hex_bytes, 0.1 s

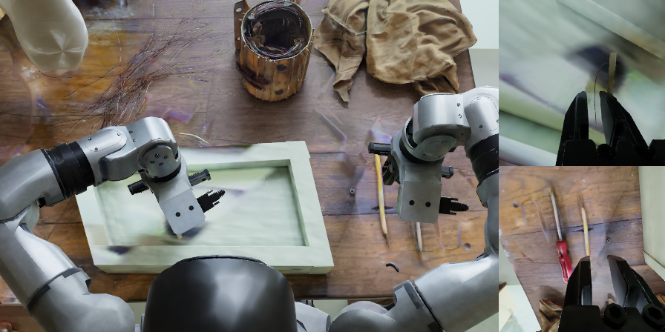R 222 723 235, 0 100 -7, -100 0 8, 18. L -89 796 217, 11 97 -22, -90 0 -43, 13. Camera 857, 2 94 33, 100 -2 0

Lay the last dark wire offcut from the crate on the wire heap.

800800800800800800C778028028097F980E804FFF
